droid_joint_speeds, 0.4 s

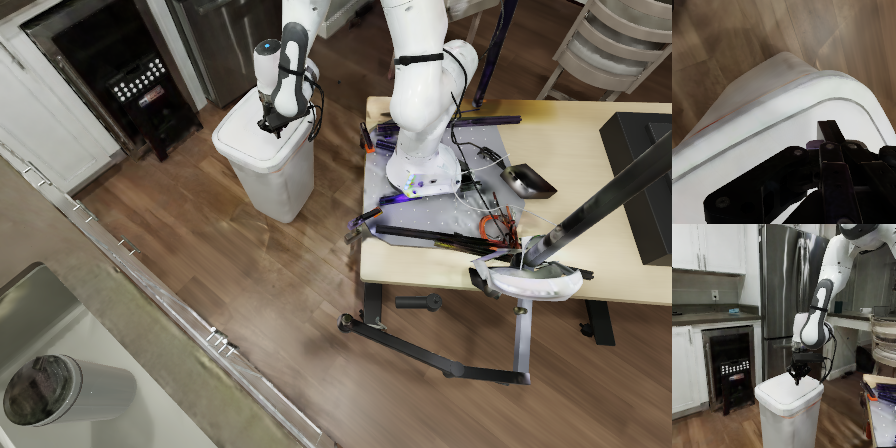R joints -35 31 9 -141 -16 175 43, 435 -178 -217, 7 2 -100, 81 58 7, 0. Camera 179 653 773, 3 -45 -89, -100 -7 0

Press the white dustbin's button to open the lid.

[-0.31, 0.12, 0.12, 0.24, 0.18, -0.22, -0.07, 1.00]
